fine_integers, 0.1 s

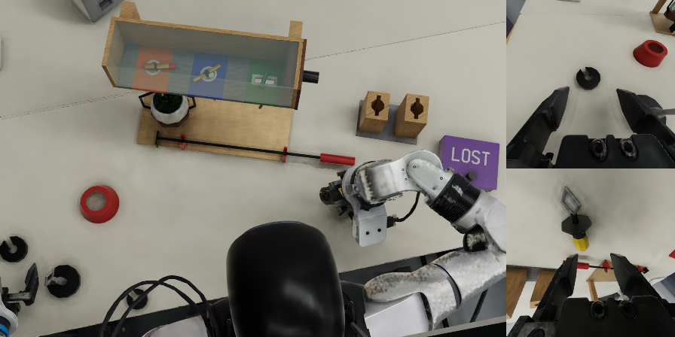R 217 -134 68, 20 24 -95, -18 96 20, 46. L 175 417 33, 80 -8 -59, -9 -100 1, 67. Camera -5 42 1085, 27 -4 -96, -16 -99 0
21693,-13363,6788,-2383,28929,3313,4589,17536,41710,3290,27520,-1133,13979,6718

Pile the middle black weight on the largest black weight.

22184,-14023,6850,-3435,28737,1906,4548,17631,42109,3566,27548,-949,14125,6780
